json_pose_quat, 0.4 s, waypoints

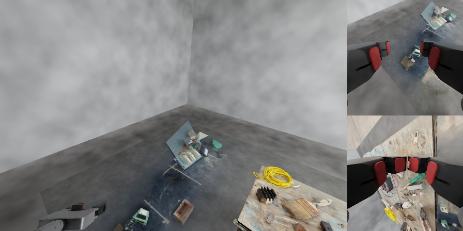R 208 -940 62, 31 -44 -84, -44 72 -54, 2. L 702 437 -8, 74 4 -67, 2 -100 -3, 106. Base. Camera 121 1 824, 92 -2 -40, 0 -100 3
{"right": {"position": [0.208, -0.940, 0.062], "rotation": [0.093, -0.264, 0.922, -0.268], "gripper": 0.002}, "left": {"position": [0.702, 0.437, -0.008], "rotation": [0.020, -0.915, -0.005, -0.404], "gripper": 0.106}, "base": [0.000, 0.000, 0.000]}

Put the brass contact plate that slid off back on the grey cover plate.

{"right": {"position": [0.228, -0.953, 0.059], "rotation": [0.072, -0.230, 0.941, -0.237], "gripper": 0.000}, "left": {"rotation": [0.019, -0.915, -0.004, -0.404]}}
